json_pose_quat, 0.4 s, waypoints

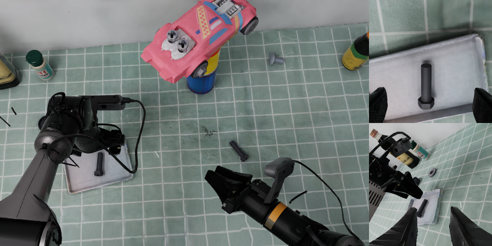R 245 -31 149, 67 69 -26, 34 -60 -72, 27. L 343 223 66, -6 0 -100, -10 -99 1, 73. Camera 91 49 953, 32 -3 -95, -10 -100 0
{"right": {"position": [0.245, -0.031, 0.149], "rotation": [0.448, -0.792, 0.018, -0.415], "gripper": 0.027}, "left": {"position": [0.343, 0.223, 0.066], "rotation": [0.003, 0.998, -0.052, -0.031], "gripper": 0.073}}

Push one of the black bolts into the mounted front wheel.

{"right": {"rotation": [0.450, -0.789, 0.017, -0.417]}, "left": {"position": [0.343, 0.227, 0.062], "rotation": [-0.002, 0.998, -0.046, -0.035], "gripper": 0.063}}
